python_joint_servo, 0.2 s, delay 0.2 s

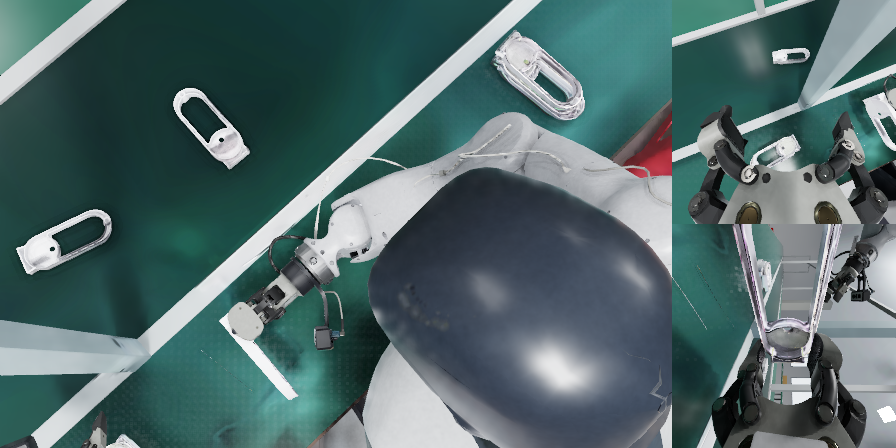R joints -39 -80 -14 -55 -126 39 -24, 301 183 113, 1 100 0, -1 0 100, 62. L joints 102 -69 -137 -113 33 -48 -66, 355 452 260, 76 -30 -57, -35 -94 2, 121. Camera 153 111 1370, 13 -13 -98, -68 -73 0
right.servo_j([-0.676, -1.391, -0.246, -0.964, -2.192, 0.681, -0.425])
right.gripper.move(0.062)
left.servo_j([1.776, -1.209, -2.388, -1.965, 0.572, -0.829, -1.158])
left.gripper.move(0.121)

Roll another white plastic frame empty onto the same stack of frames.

right.servo_j([-0.793, -1.526, -0.094, -0.717, -1.965, 0.950, -0.778])
right.gripper.move(0.044)
